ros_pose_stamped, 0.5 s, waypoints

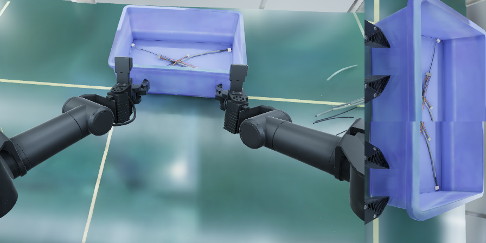R 701 -147 104, 80 -3 -60, -3 -100 0, 48. L 711 190 102, 80 -2 -60, -3 -100 0, 48. Camera 164 -3 834, 47 3 -88, 5 -100 0
right_pose: {position: {x: 0.7010, y: -0.1471, z: 0.1035}, orientation: {x: 0.894, y: -0.014, z: 0.448, w: 0.008}}
right_gripper: {position: 0.0477}
left_pose: {position: {x: 0.7105, y: 0.1904, z: 0.1015}, orientation: {x: 0.895, y: -0.012, z: 0.446, w: 0.007}}
left_gripper: {position: 0.0476}

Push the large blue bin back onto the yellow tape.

right_pose: {position: {x: 0.7181, y: -0.1501, z: 0.1075}, orientation: {x: 0.889, y: -0.017, z: 0.458, w: 0.009}}
left_pose: {position: {x: 0.7294, y: 0.1889, z: 0.1065}, orientation: {x: 0.889, y: -0.018, z: 0.458, w: 0.007}}
left_gripper: {position: 0.0465}
